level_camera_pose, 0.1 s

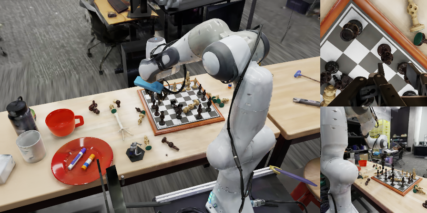R -20 864 1071, -1 100 1, -86 -1 50, 40. Camera 965, 0 64 77, 100 0 0
R495716518499600501414499550040

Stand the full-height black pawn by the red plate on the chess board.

R496706516500600500414500550080
